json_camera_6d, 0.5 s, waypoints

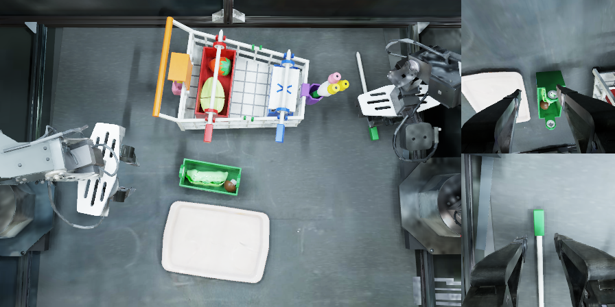R 322 -67 829, 3 41 91, -99 13 -2, 28. L -187 43 724, 20 16 97, 16 -98 13, 40. Camera 862, 1 -14 -99
{"right": {"position": [0.322, -0.067, 0.829], "rotation": [0.126, 0.905, -0.406, -0.991, 0.129, -0.021], "gripper": 0.028}, "left": {"position": [-0.187, 0.043, 0.724], "rotation": [-0.967, -0.132, 0.218, 0.163, -0.978, 0.129], "gripper": 0.040}}

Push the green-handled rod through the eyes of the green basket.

{"right": {"position": [0.323, -0.051, 0.869], "rotation": [0.126, 0.907, -0.402, -0.992, 0.128, -0.020], "gripper": 0.029}, "left": {"position": [-0.187, 0.043, 0.724], "rotation": [-0.967, -0.132, 0.219, 0.163, -0.978, 0.129], "gripper": 0.040}}
